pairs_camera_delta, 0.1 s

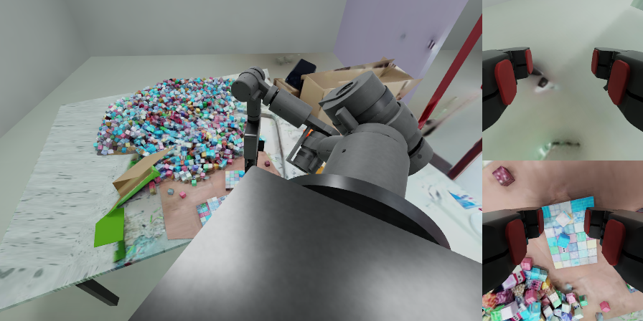R 46 58 1019, 1 70 71, -16 71 -69, 84. L -755 647 535, -64 21 74, 52 -59 62, 106. Base. Head -59 46. Camera 816, -1 -70 -71

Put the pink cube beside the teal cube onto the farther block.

R: position x=+0 y=-7 z=-8 rotation rx=-0.1 ry=-0.1 rz=-0.1 grip=+22 | L: position x=+0 y=+0 z=+0 rotation rx=+0.0 ry=+0.1 rz=+0.0 | base forward=+0 left=+0 turn_left=+0.0 | head pan=+0.1 tilt=+0.1
